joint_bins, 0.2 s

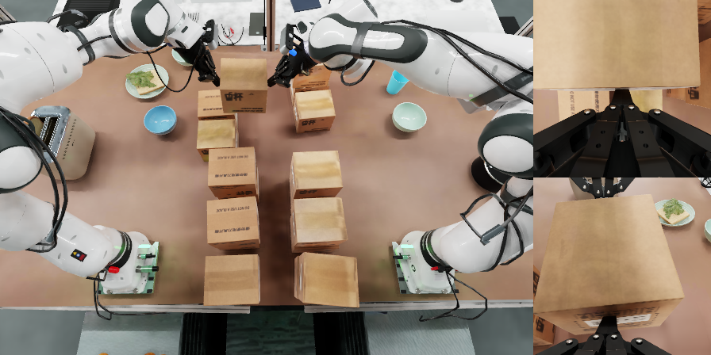R joints 21 19 19 -103 44 141 -77, 512 13 313, -1 68 -73, 100 -5 -5, 0. L joints -29 6 2 -110 -27 118 72, 507 185 324, -9 -39 -92, -99 -2 11, 1. Camera -96 15 1025, 36 1 -93, 0 -100 -1

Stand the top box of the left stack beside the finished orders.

128 124 128 124 128 128 129 0 127 128 127 128 128 129 126 0
